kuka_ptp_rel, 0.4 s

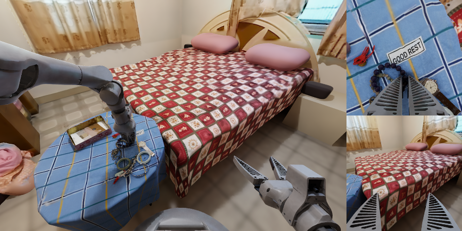R joints -129 4 7 -163 6 -16 6, 338 -250 180, 93 2 -36, 0 -100 -4, 119. L joints -51 37 133 -68 -147 50 29, 570 272 17, 10 0 -99, -1 -100 0, 13. Base. Camera 45 26 613, 79 1 -62, 1 -100 -1

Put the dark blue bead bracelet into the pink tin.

L: PTP_REL {A1 -0.11, A2 -0.13, A3 0.16, A4 0.52, A5 0.14, A6 0.39, A7 -0.29}
L: GRIP(6.9)
